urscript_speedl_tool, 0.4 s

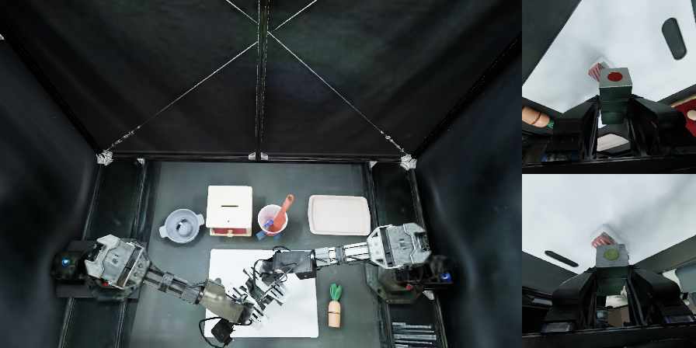R 13 1159 113, -25 93 -26, 75 1 -67, 36. L -1 1154 98, 15 97 17, -75 0 66, 36. Camera 1244, 2 91 42, 100 -2 0

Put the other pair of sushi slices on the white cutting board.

speedl(in_tool([0.027, 0.026, -0.008, 0.00, 0.00, 0.00]), a=5) # right
rq_move(255) # right
speedl(in_tool([0.029, 0.042, 0.002, 0.00, 0.00, 0.00]), a=5) # left
rq_move(255) # left
